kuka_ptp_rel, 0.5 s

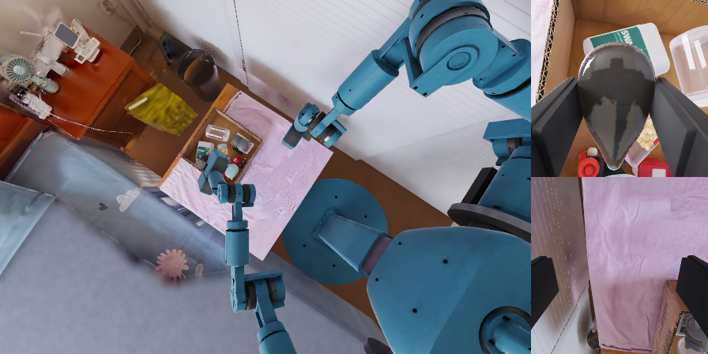R joints 13 103 -56 -86 -66 -38 81, 455 -216 159, 5 -7 -100, 0 100 -7, 72. L joints -127 -106 147 -56 -1 66 -68, 675 57 111, 51 -14 -85, 7 -97 21, 39. Camera 429 21 1052, 3 -4 -100, -83 -56 0

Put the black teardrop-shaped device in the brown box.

L: PTP_REL {A1 0.03, A2 -2.26, A3 -0.77, A4 8.31, A5 5.66, A6 -10.36, A7 5.15}
L: GRIP(29.7)
